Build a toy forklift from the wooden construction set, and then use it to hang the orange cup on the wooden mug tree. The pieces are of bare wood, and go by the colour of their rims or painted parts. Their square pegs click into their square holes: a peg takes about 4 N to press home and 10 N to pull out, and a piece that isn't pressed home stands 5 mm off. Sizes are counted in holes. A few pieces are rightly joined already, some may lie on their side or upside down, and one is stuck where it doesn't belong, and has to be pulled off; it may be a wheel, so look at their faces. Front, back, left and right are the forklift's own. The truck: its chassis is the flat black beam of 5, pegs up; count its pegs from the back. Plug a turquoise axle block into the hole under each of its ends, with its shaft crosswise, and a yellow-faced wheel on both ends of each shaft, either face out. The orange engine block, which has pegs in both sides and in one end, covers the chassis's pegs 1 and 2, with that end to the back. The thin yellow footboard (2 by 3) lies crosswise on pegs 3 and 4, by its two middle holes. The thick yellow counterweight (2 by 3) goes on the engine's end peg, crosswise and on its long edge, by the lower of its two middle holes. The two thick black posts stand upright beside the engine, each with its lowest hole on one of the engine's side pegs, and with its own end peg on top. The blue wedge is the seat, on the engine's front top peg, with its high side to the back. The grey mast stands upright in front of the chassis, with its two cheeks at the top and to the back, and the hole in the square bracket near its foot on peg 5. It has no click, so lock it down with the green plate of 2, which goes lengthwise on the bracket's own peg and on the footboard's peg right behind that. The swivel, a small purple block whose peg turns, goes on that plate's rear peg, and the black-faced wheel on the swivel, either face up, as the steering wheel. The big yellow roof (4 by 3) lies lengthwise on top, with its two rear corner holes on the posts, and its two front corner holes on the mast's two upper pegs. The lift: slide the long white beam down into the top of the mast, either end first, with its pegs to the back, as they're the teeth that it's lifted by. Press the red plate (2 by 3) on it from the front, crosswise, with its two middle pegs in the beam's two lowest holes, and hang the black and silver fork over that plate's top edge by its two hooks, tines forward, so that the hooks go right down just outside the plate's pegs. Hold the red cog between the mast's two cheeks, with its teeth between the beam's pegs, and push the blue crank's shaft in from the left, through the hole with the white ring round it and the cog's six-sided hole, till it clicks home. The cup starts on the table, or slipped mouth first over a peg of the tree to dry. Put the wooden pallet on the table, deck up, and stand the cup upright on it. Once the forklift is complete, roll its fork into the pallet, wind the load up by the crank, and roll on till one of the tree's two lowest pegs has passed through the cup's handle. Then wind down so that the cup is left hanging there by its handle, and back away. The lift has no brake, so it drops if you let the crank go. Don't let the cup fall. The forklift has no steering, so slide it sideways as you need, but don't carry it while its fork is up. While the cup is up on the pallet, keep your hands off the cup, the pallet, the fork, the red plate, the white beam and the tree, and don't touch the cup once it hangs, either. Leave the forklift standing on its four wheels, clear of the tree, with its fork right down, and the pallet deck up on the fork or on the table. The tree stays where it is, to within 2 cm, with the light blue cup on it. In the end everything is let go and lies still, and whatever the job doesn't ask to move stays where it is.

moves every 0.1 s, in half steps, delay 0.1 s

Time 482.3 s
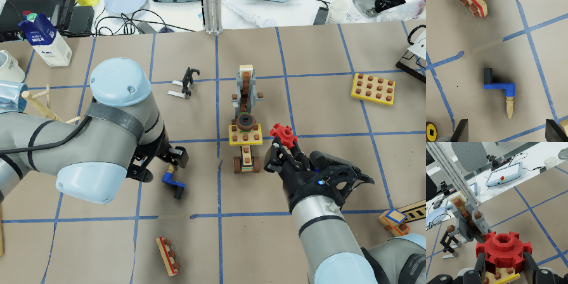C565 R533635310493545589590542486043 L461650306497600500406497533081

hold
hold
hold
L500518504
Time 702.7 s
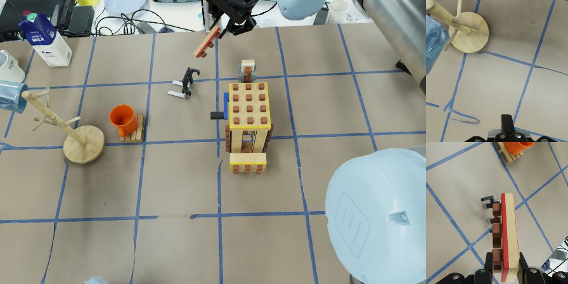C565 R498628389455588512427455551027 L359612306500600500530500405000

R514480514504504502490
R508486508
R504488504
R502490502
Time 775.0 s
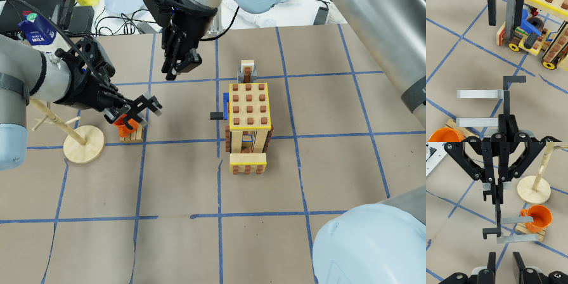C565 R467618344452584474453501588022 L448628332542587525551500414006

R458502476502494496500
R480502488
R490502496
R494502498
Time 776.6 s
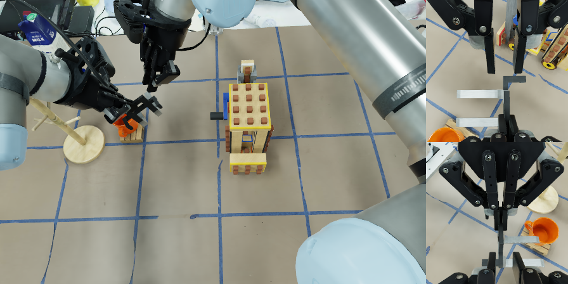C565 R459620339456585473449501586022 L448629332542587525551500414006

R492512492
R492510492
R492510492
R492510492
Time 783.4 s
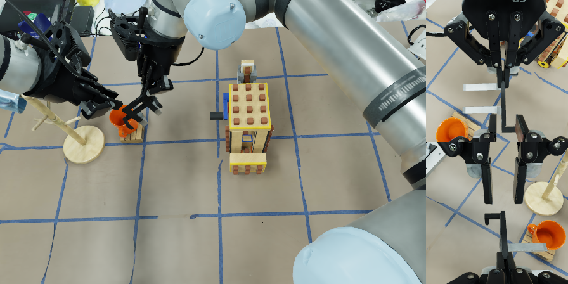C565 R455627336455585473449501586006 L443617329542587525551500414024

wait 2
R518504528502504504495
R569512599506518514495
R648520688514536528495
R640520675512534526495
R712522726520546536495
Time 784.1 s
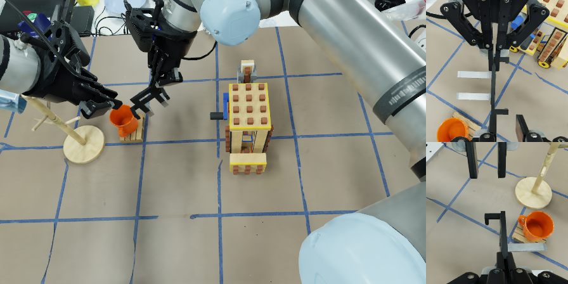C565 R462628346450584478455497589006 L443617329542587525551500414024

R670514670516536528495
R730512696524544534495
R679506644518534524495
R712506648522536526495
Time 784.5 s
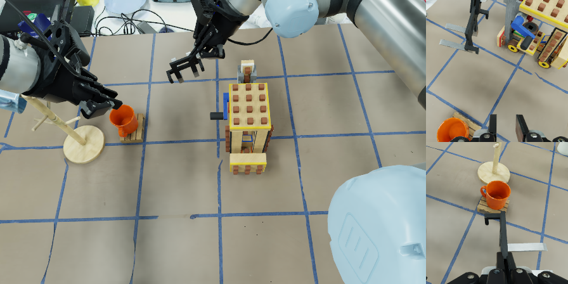C565 R485631370437577493472485595006 L443617329542587525551500414024

R691502622520532522495
R645500589516524516495
R599498555512516510495
R554496529508508506495
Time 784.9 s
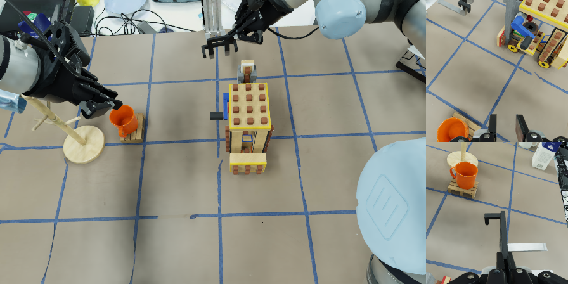C565 R507632385430571508486476596006 L443617329542587525551500414024

R528496514504504504495
R512496506
R506496502
R502496500
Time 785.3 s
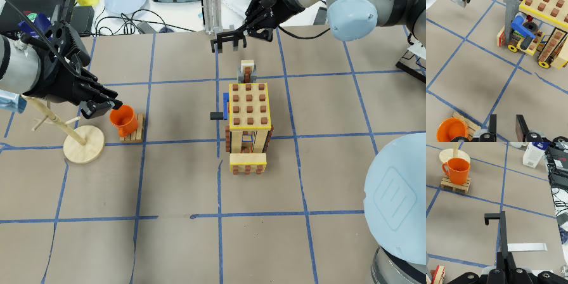C565 R511632388429569511489473596006 L443617329542587525551500414024

hold
hold
hold
hold
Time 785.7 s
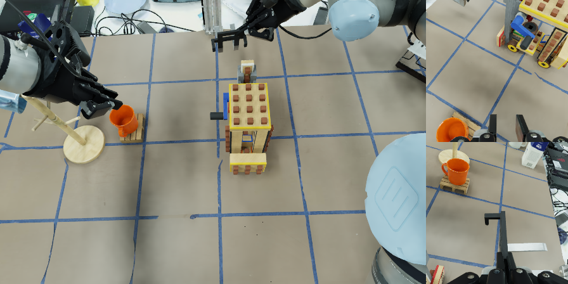C565 R512631388429569512490473596006 L443617329542587525551500414024

hold
R518548488490504498495
R560648455468514500495
R597738413446522501495
R591720419450520501495
R585708411452520502495
R555642435468514502495
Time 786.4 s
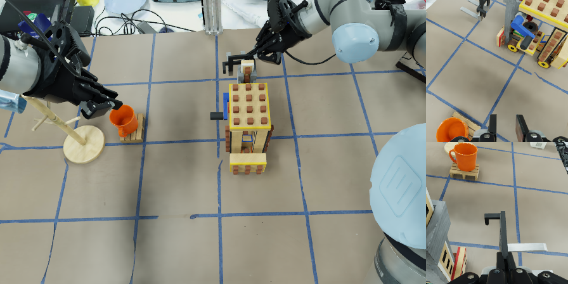C565 R520652381429570505496489599006 L443617329542587525551500414024

R536590456478510500495
R520552476488506500495
R510528488494502500495
R506516494
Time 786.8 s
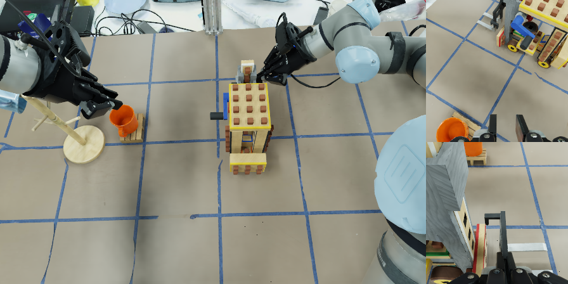C565 R525664375429570501501499600006 L443617329542587525551500414024

R504510498
R502508500
R502504500
hold
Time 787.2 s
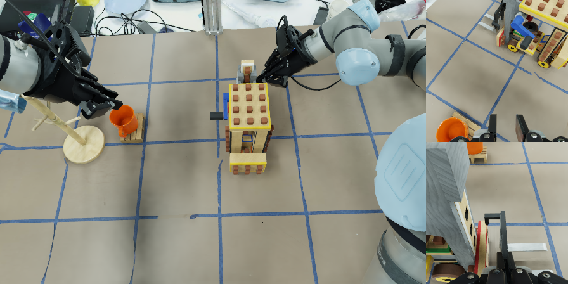C565 R526666374429570501501500600006 L443617329542587525551500414024

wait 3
R496498496
R494498492
R492498490
R492498488
R490496488
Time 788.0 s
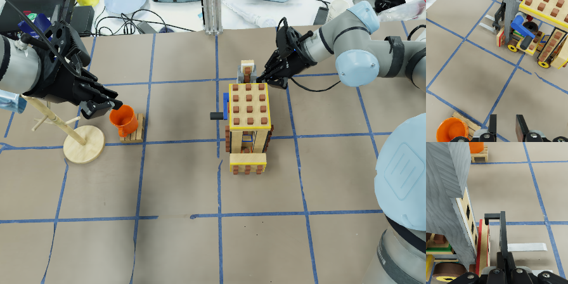C565 R526667374429570500501500600006 L443617329542587525551500414024

R492496488
R492496488
R492496490
R492496490
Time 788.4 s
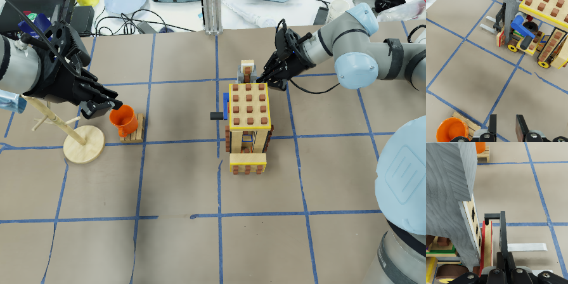C565 R525667372429570500501500600006 L443617329542587525551500414024

R492496492
R494494492
R494494492
R494494492
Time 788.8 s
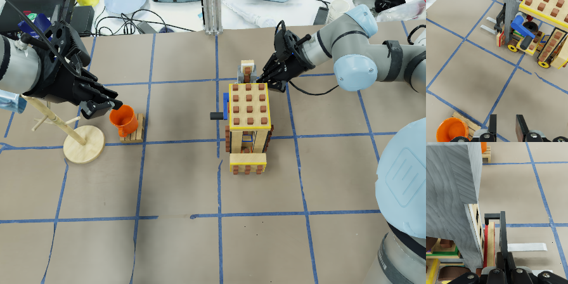C565 R524667371429570500501500600006 L443617329542587525551500414024

R494496492
R494496492
R494496492500502500495
R494496492
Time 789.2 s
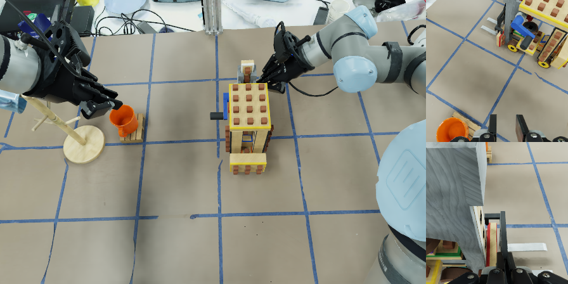C565 R524667370429570500501500600006 L443617329542587525551500414024

R494494492
R494494494
R494494496
R496496498
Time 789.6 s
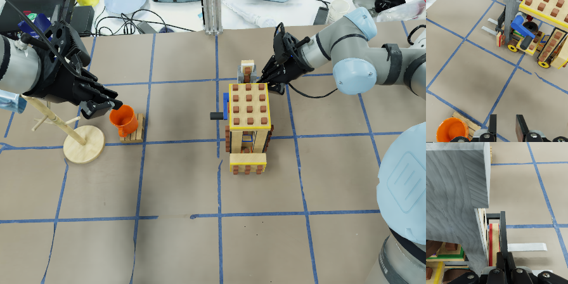C565 R523667369429570501502501600006 L443617329542587525551500414024

R496496498
R498496500
R498496500
hold
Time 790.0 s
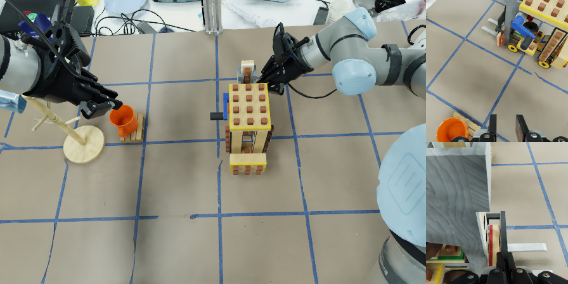C565 R523666369429570501502501600006 L443617329542587525551500414024

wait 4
R500508500
R500512498
R500518498
R500520496
R500520496
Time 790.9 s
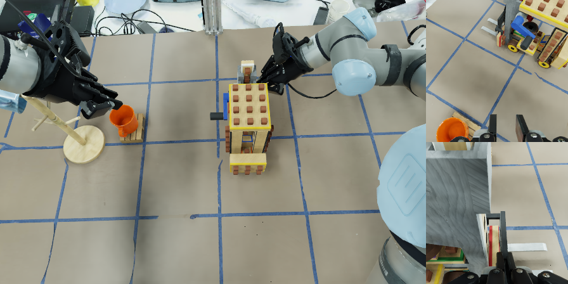C565 R523667369429570501502500600006 L443617329542587525551500414024

R502518498
R502518498
R502518498
R502516498
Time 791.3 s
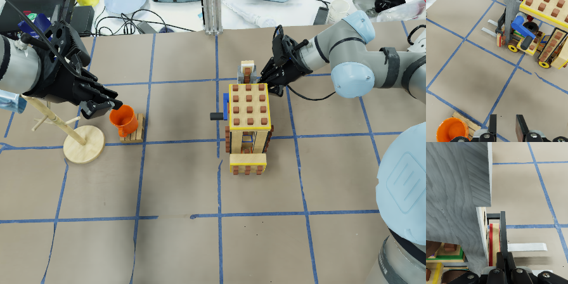C565 R523668369429570501502500600006 L443617329542587525551500414024

R500516500
R500516500
R500516500
R500516500
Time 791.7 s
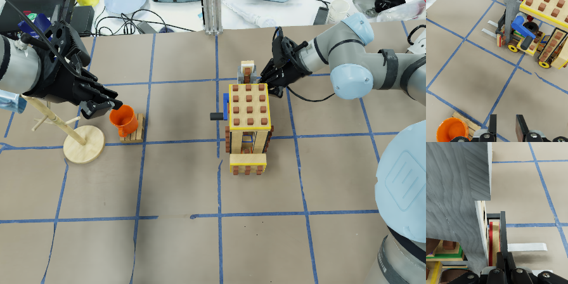C565 R523670369429570501502500600006 L443617329542587525551500414024

R502516498
R502514498
R502512498
R502512498
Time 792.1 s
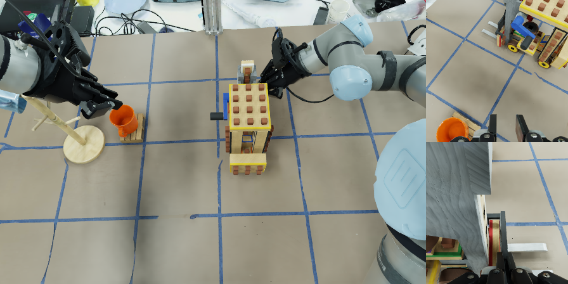C565 R523671369429570501502500600006 L443617329542587525551500414024

R500512500
R500512500
R500510500
R500508500
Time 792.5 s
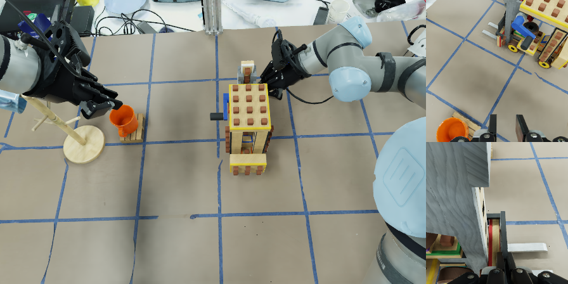C565 R523672369429570501502500600006 L443617329542587525551500414024

R500508500
R500508500
R500506500
R500506500
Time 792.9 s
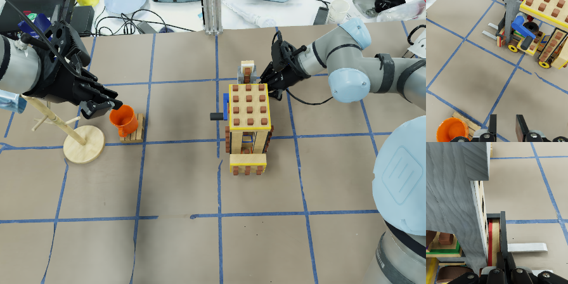C565 R523673369429570501502500600006 L443617329542587525551500414024

R500506500
R500506500
R500506500
hold
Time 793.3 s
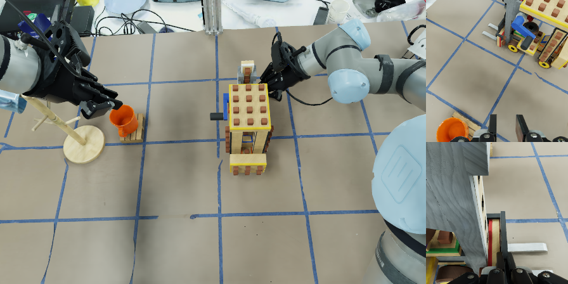C565 R523674369429570501502500600006 L443617329542587525551500414024

hold
hold
hold
R500502498498500498514
hold
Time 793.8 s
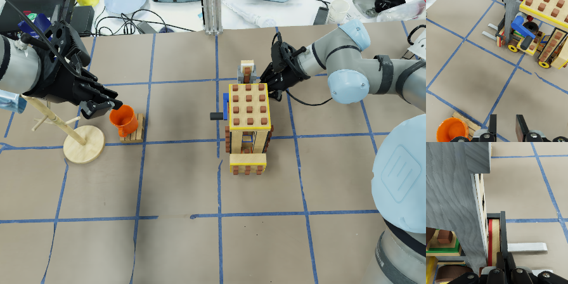C565 R523674369429570501502500600006 L443617329542587525551500414024

hold
hold
hold
R500500500500500500490
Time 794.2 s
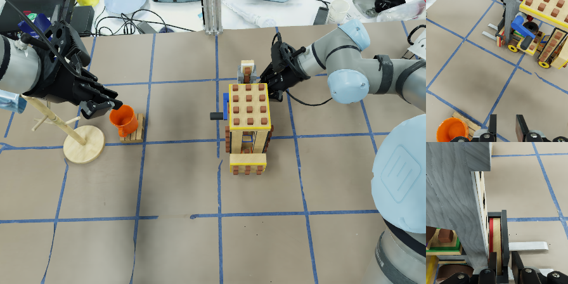C565 R523674369429571501502501600020 L443617329542587525551500414024

R500498500500500500490
R500498500500500500490
hold
R500498502500500500495
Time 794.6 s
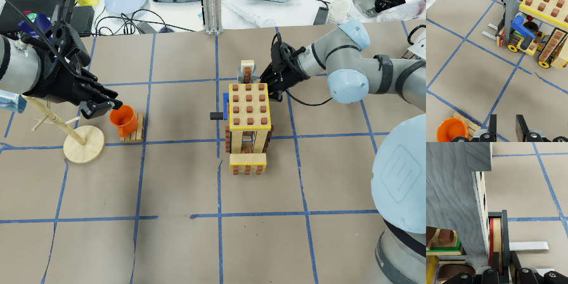C565 R523674369429571500502501600012 L443617329542587525551500414024

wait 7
R520480500
R542458500502500502500
R542458500
R534462502
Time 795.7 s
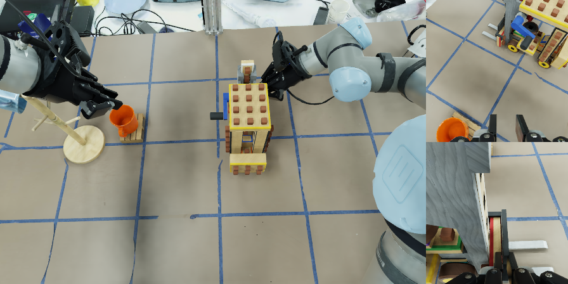C565 R525673369429571500502501600010 L443617329542587525551500414024

R520476502
R510486502
R506490500
R504494500
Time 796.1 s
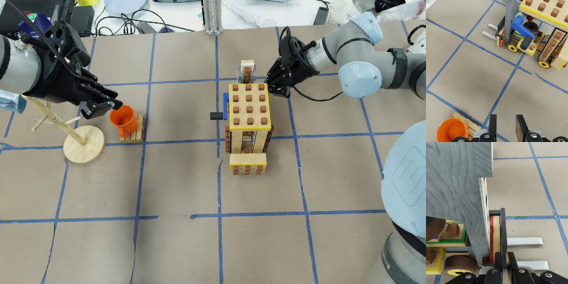C565 R528669369429570501502501600010 L443617329542587525551500414024

R502494500
hold
hold
hold
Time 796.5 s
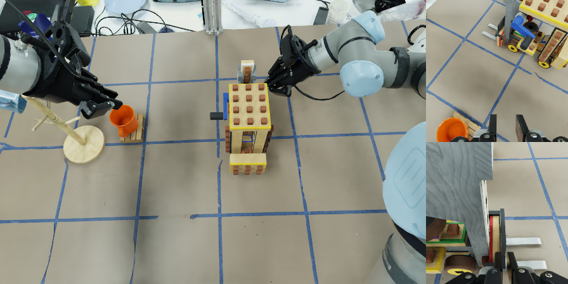C565 R528668369429570501502500600010 L443617329542587525551500414024

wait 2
L502500502500502502500
L508500506502510504500
L520500512504522510500
L532498520506538514500
L548498528510554520500
L564498535512568526500
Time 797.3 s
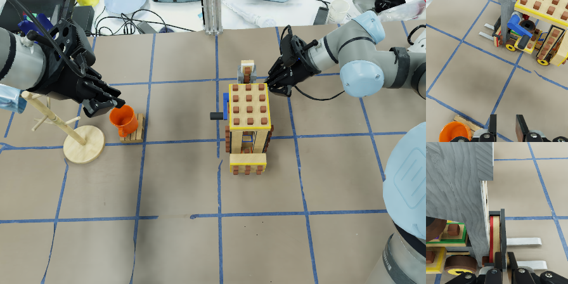C565 R528668369429570501502500600010 L445617330541588523544503410024

L580500541514582530500
L598504545516594534500
L614508547516606536500
L630512547518616538500
